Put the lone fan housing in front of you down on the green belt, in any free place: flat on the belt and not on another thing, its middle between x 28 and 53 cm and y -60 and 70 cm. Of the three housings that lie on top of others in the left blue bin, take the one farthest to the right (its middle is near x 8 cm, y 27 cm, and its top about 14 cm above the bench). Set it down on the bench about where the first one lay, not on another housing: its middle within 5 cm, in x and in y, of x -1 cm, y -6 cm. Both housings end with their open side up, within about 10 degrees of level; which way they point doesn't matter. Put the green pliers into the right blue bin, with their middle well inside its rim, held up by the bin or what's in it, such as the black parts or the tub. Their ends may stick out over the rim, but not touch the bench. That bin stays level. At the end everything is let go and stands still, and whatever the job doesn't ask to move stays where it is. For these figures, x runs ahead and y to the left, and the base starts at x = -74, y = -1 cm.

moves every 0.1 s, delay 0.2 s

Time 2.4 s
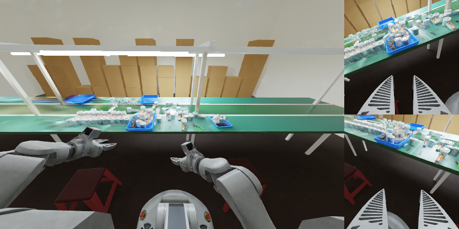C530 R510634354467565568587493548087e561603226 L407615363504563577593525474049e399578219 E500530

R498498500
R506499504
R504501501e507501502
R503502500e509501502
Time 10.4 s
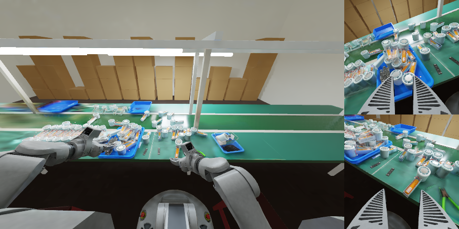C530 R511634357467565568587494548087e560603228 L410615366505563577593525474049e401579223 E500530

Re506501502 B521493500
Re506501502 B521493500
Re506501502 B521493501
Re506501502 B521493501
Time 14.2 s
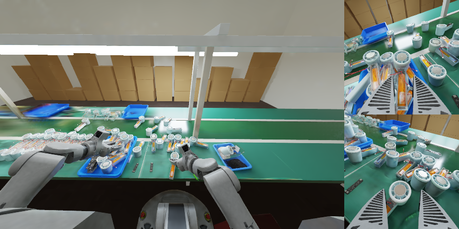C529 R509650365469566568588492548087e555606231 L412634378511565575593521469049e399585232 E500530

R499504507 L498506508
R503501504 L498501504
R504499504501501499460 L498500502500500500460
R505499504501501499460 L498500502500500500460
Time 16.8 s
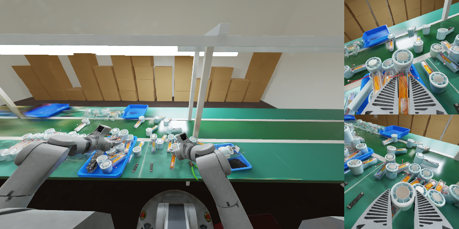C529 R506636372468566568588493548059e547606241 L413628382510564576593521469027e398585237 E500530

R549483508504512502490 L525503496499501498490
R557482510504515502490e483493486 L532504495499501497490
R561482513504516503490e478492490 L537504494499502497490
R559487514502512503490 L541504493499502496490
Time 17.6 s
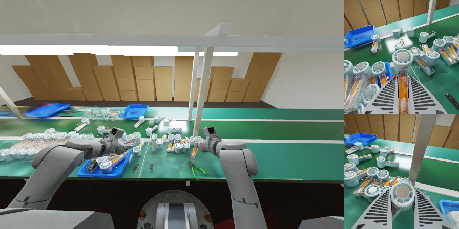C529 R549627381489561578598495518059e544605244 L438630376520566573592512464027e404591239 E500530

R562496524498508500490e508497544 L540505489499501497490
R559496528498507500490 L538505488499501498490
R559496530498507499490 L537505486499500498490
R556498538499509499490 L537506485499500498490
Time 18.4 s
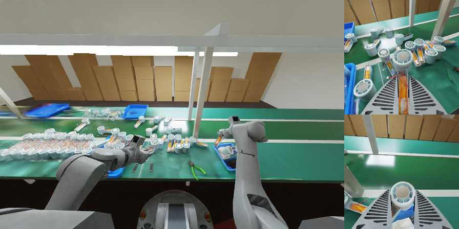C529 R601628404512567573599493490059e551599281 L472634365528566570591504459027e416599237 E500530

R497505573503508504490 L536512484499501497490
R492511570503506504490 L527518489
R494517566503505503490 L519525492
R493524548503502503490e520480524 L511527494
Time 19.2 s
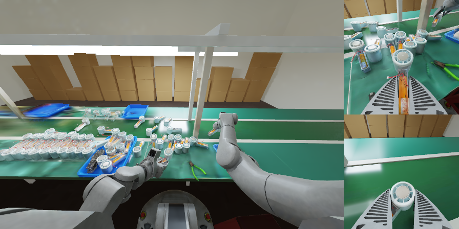C529 R611646443527567569595492471059e549575311 L493648355533566568590499457027e423601229 E500530

R495513505502500503490 L500513500
R494508503502500503490 L499511500
R495503503502500504490e506505497 L499510500
R495501502501501504528e506505498 L499506500
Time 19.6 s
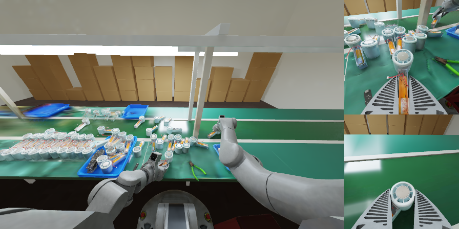C529 R612653445526567570595492471059e552574312 L494653355533566568590499457027e423600228 E500530

R498503499500501503528 L499502501
R495504500501500503525
R493504501501500503506
R495501501
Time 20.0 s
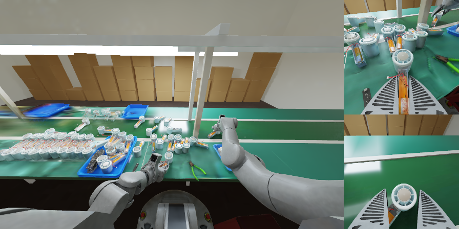C529 R612652445526567570595493471082e553575312 L494655355533566568590499457027e423600227 E500530

R498500501
hold
R499490495 L500500500500500500530
R496480490 L500500500500500500530
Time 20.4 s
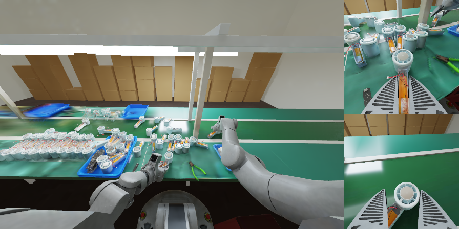C529 R611653445525567570596495471084e553576311 L493655355532566568591500458027e423600227 E500530

R491469476499498500500 L499495497500500500525
R490462463498496499500 L498490495500500500505
R490472445498492498500e502541458 L494485491
R487485434497489498500e517548449 L493481488
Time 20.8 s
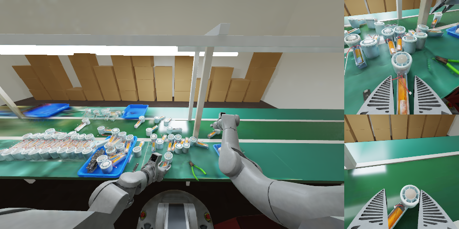C529 R605642441520566572597499474084e550581305 L494653355532565569590500457054e423600227 E500530

R489495427496488497500 L490474488
R490493428497488497500 L486470489
R489494430497488497500 L480473496
R482494434497487497500 L476478502
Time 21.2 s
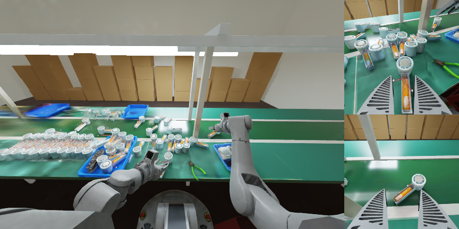C529 R592632417505567574600500494084e554597287 L489643352531565569591501458054e421598225 E500530

R470498438497487498489 L477482506
R467502442498489498489 L480484507e485496512
R462508447498490498480 L485488505e486496511
R460511450498491498487 L484490505
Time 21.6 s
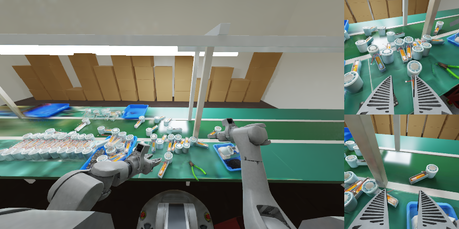C529 R577629392489569571599499516076e557605269 L479635354532565568591500458054e417597227 E500530

R459512453498491498481 L490493503
R459513454498491498487 L495495501
R458513455498491498493 L497498500
R459512456498490497500 L498501499e490495504
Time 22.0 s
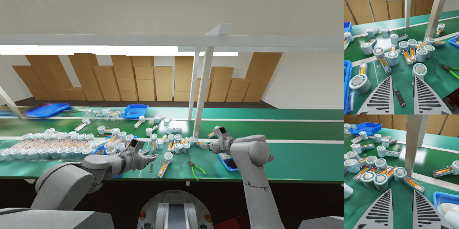C529 R558632376478570568595500531052e556608253 L474631356532565569591500458054e413596230 E500530

R468523467499492497500 L499502499
R477535478500495497500 L497501500
R478540487499497501500
R489540496
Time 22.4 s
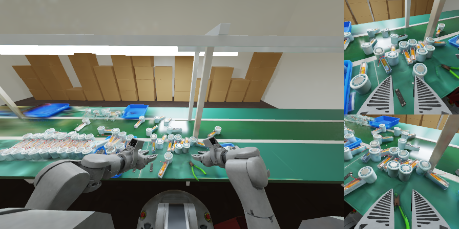C529 R538640359470572563589498545045e551606234 L473630356532566568591500458054e410594231 E500530

R497531500e495497492
R498522499e502499495 Le491494502
R501512498 Le491494502
R500504498 L497500501
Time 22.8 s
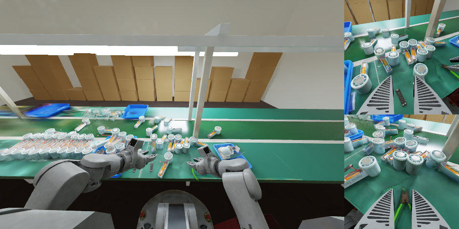C529 R534653358468572562588500547045e544603227 L473630356532566568590499457054e410594231 E500530

hold
L502500499
hold
hold
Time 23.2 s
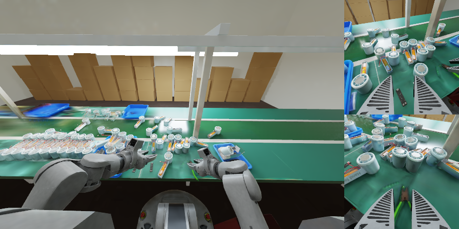C529 R534655358468572561588500547045e545603226 L473630356532566568591500458054e409593231 E500530

hold
hold
hold
R500501502
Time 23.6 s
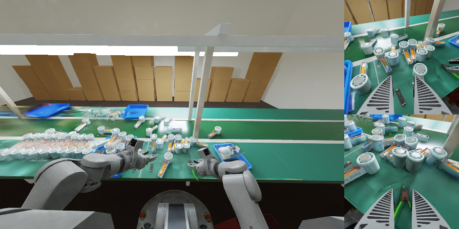C529 R534655357468572561588500547045e545603226 L473630356532566568590500457054e408593231 E500530

R501501504
R502501507
R502501508500501499500
R502500506
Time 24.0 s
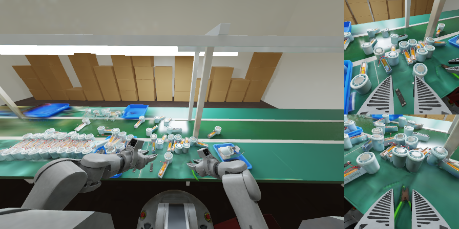C529 R534656358468572561588500547045e545603226 L473630356532566568591500457054e408592231 E500530

R503502504
R504505503
R504505502
R502505501
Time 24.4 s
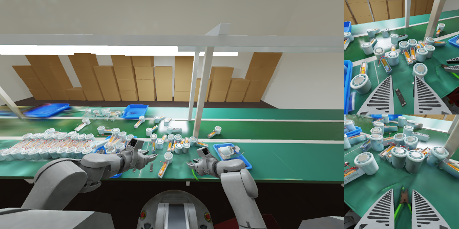C529 R534657359468573561589500547045e545603228 L473630356532566568591500457054e408592231 E500530

R501506500
R501506500
R501506500e506501498
R502506500e507501498
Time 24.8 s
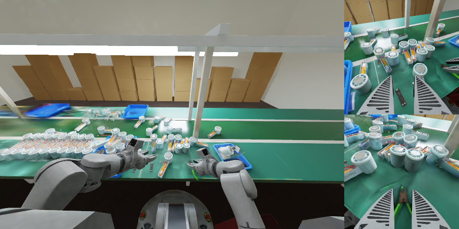C529 R534658360469573561589499546045e544603228 L473630356532566568591500457054e408592231 E500530

R503506499
R502506499
R502506500
R500500500
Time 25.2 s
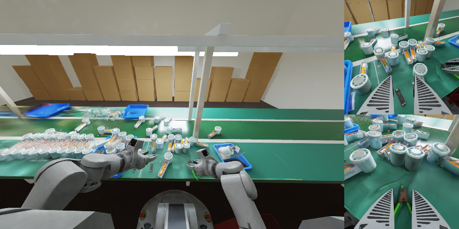C529 R534660360468572561589499546045e545603227 L473630356532566568591500457054e408592231 E500530

R500500500500500500500
R502500501
R503500501
R502500500500500500460
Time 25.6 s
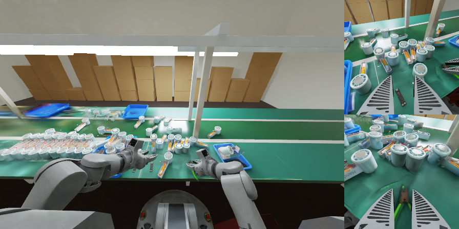C529 R533660360468572562588499547045e545603227 L473630356532566568591500457055e408592231 E500530

R501500500500500500460
R500500500500500500477
R500500500500500500479
R500500500500500500480
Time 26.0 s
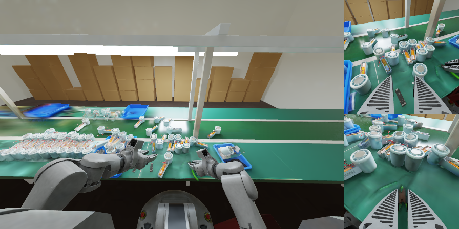C529 R534660360468572562588499547022e546603227 L473630356532566568591500457055e408592231 E500530

R500500500500500500480
R500488500
R500475500
R505465504
R513463506501502496490
R513477506501502497490
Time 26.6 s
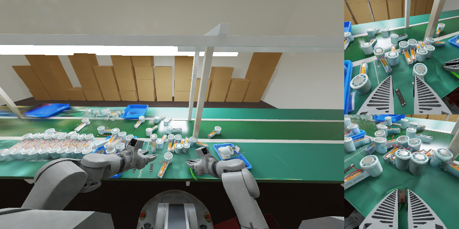C529 R530653359465572560588503548022e547604228 L473630356532566568591500457055e408592231 E500530

R513491507502502497490
R512498505501502497490
R511498504501502497490
R511498504501502497490
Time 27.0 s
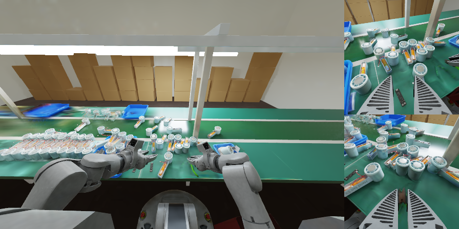C529 R531646359465572560588502548022e551606231 L473630356532566568591500457055e408592231 E500530

R511499504501502497490
R507499503
R504499502
R502499501
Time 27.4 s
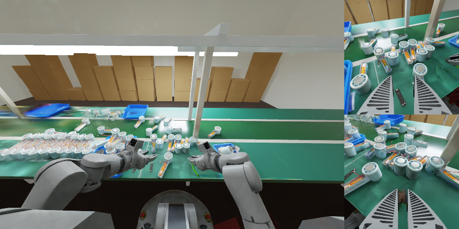C529 R533646360467572561588500547022e551606232 L473630356532566568591500457055e408592231 E500530

R502500501
hold
hold
R512499497501496498490
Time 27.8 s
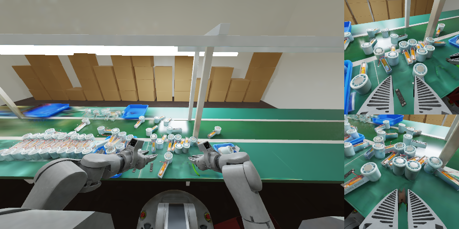C529 R533646360468572561588500547022e552606232 L473630356532566568591500457055e408592231 E500530

R523497494502491497490
R536494486502483496490
R541493479502476495490
R551494479504473493490e578492495
R553497478503471493490e581484497
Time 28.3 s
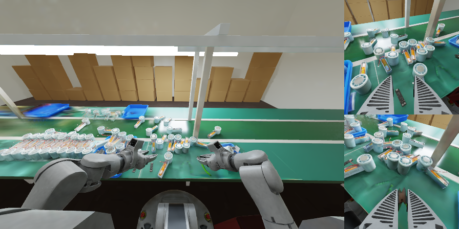C529 R549644358465573559580491559022e565607232 L473630356532566568591500457055e408592231 E500530

R561502482503471492490
R560504486503472493490
R561505491503474494490e573458514
R564506495503474493490e568452523
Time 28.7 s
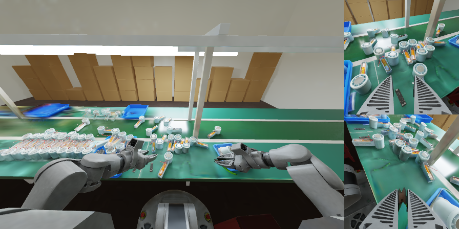C529 R576642352454575548551478583021e595600233 L473630356532566568591500457055e408592231 E500530

R559508501503478494490
R548507508503481495490
R519507517503489499490e520477533
R498506525503497501490e510487522
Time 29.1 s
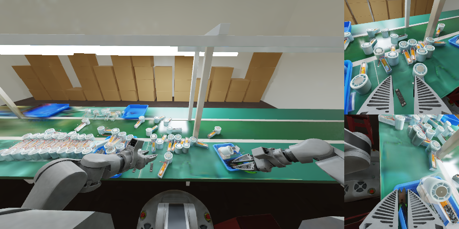C529 R599648349449579534520472594021e616586240 L473630356532566568591500457055e408592231 E500530

R491505520502500503490
R492501516502501504490
R494497510501501503490e504494505
R495495505e506492501
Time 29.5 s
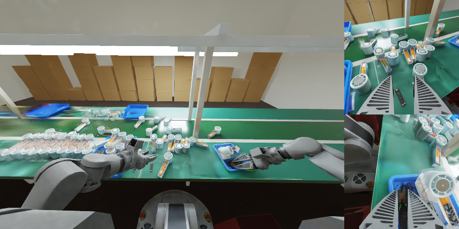C529 R604655355448580530510471595021e621581250 L473630356532566568591500457055e408592231 E500530

R496493503501501503516
R493494502501501504516
R493494501500501504515
R493494501500501504500
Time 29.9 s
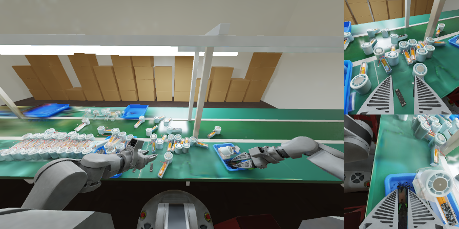C529 R604656356449581530509470595027e622580252 L473630356532566568591500457055e408592231 E500530

R496497500
R497498500
R498499500
R504492494
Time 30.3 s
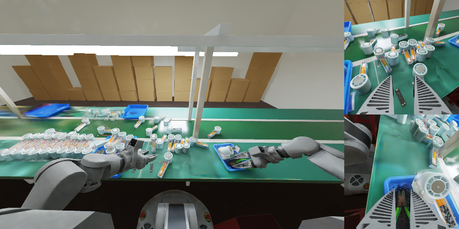C529 R603654357447579531511470595035e623579251 L473630356532566568591500457055e408592231 E500530

R510485489
R522476483e518472488
R531469480e521465488
R546471493
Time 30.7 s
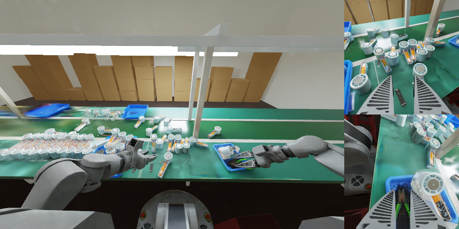C529 R605651355447578532512470595035e624578250 L473630356532566568591500457055e408592231 E500530

R549477505
R545472521
R540468527504500499500
R533470524505500498500
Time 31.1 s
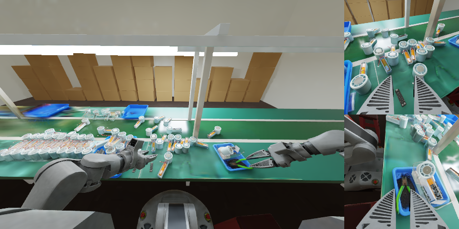C529 R621641350446579528511474596035e629567254 L473630356532566568591500457055e408592231 E500530

R529469524506501498500e505477525
R518473522506501499500
R507480518505500499500
R501491508
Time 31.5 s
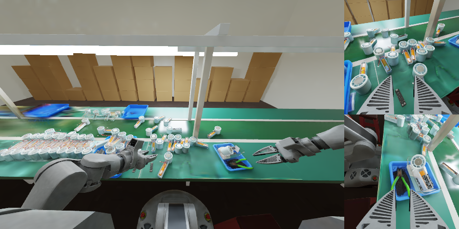C529 R632636353446579529511473596035e632560263 L473630356532566568591500457055e408592231 E500530

R500497502
hold
hold
hold
